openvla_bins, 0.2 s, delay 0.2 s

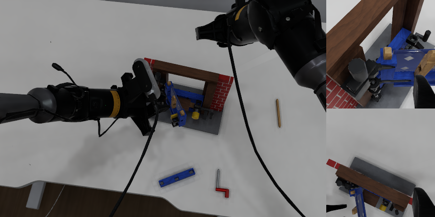R 117 -143 664, -14 -10 98, 98 -15 13, 15. L -3 -12 796, 72 -1 69, 36 86 -36, 19. Camera 886, 0 -40 -92

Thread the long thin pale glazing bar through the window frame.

128 128 128 128 128 128 37 128 127 129 128 128 128 50
